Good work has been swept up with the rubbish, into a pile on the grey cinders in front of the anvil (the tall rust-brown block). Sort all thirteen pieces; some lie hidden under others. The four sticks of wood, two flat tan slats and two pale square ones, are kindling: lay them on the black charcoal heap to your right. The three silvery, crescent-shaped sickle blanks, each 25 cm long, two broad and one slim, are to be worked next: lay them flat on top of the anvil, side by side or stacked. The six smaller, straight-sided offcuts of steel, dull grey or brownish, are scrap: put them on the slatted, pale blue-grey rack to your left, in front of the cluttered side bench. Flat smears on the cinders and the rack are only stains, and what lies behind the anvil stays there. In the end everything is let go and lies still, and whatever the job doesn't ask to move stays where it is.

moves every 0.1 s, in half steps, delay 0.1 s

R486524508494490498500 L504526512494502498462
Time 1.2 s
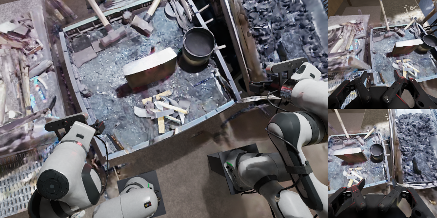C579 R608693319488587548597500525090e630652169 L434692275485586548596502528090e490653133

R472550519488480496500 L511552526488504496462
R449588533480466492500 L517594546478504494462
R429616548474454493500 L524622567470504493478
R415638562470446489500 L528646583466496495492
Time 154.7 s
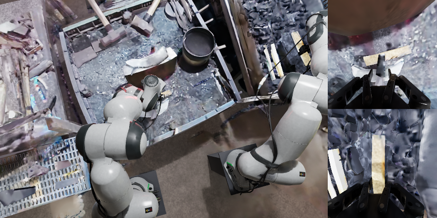C579 R710764385500600499597500525041e638662296 L494811323498600494599502512055e469656257

R500508504
R500508504
R500508504
R500506504500500500518 L502504498
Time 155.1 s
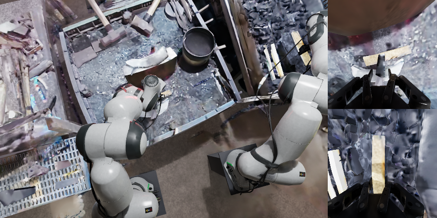C579 R710764385500600499597501525041e638662296 L494811323499600494599502512055e469656257

R500504504500500500518 L502510498500502498500
R500504504500500500518 L502516498
R500502502500500500511 L502520498502500496500
R502494500 L500522498
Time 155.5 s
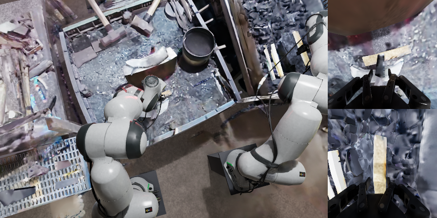C579 R710765386500600500597500525059e638663296 L494812323499600494599502512055e469656257

R502488498 L498522500
R502486498 L494522498
R500486498 L492522500
R498488496 L492518502
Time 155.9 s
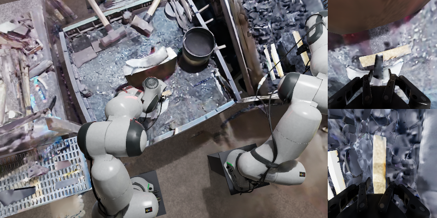C579 R710765386500600500597500525059e638663296 L496815323501600495599500512055e469658259

R498484496 L492516502
R498482494 L492514502
R498478494 L490514502
R496478492 L490514502
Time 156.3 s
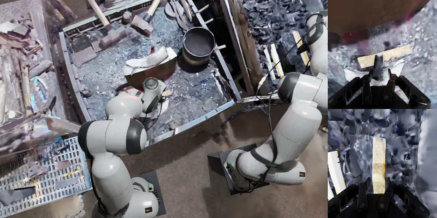C579 R711765387500600501597500525059e638663296 L496818323501600495599499512055e468660260

R496476490 L490514502
R494474486 L490514502
R494474484 L492516502
R494472484 L492516502
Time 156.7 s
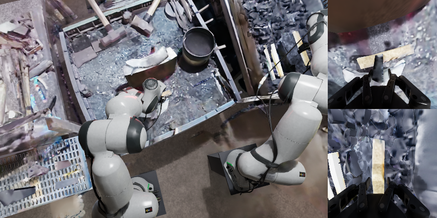C579 R711763388501600502597499525059e638663296 L496819323502600495599499512055e468661260

R500500500500500500500 L500500500500500500500
R500500500
hold
hold
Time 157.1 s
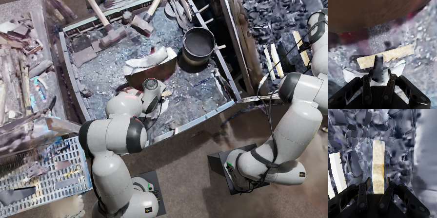C579 R711762388500600502597499525059e638663296 L496819323501600495599499512055e468661261

hold
L494498500
L488496502
L488496502
L488498502
L490502500
L490506500
L490510498
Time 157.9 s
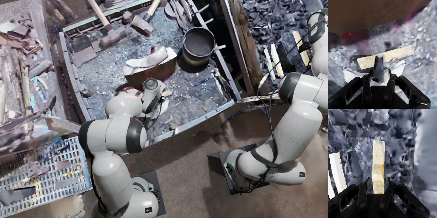C579 R711762388500600502597499525059e638663296 L495819323501600495599499512055e468661261

L490512498
L490514500
L490514500
L490514502
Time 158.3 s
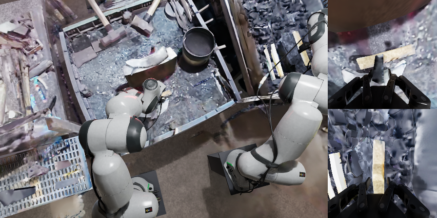C579 R711762388500600502597499525059e638663296 L495820323502600495599499513055e468662261

L490510502
L490506502
L490504502
L490502502
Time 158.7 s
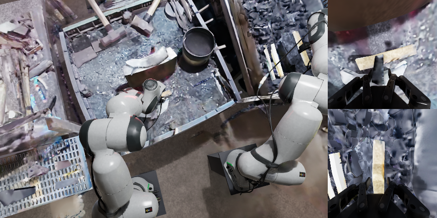C579 R711762388500600502597499525059e638663296 L495822323502600495599499513055e468663262

L492500502
L494500500
hold
hold
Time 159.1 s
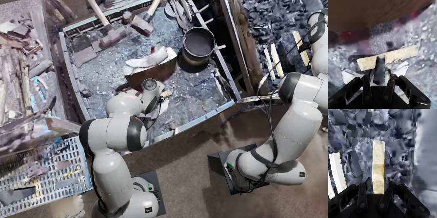C579 R711762388500600502597499525059e638663296 L494822323502600495599499513055e468663262

L502500498502502500460
L502498500502500500460
L500498498500500500460
L500498496500500500461
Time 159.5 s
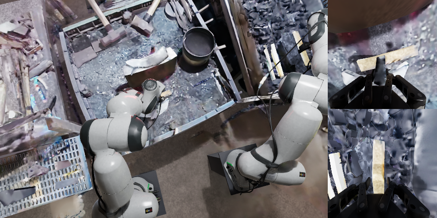C579 R711762388500600502597499525059e638663296 L494822323501600496599499512038e469663262

L500498496500500500463
L500498496500500500463
L500498496500500500463
L500498496
L500498496
L500498496
L500498496
L500466496
L500434496
L500402496
